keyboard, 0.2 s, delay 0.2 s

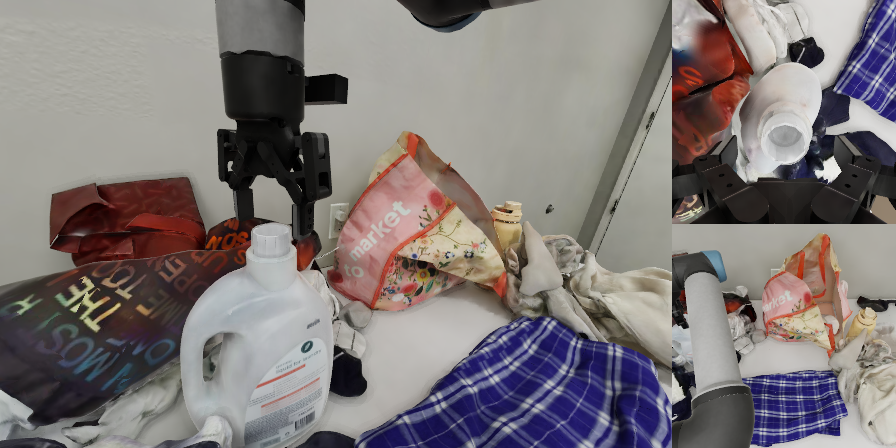R -69 94 269, 0 100 0, 83 0 -56, 85. Camera 404, 2 32 95, 100 -5 0

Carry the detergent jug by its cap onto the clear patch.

> f2 x19
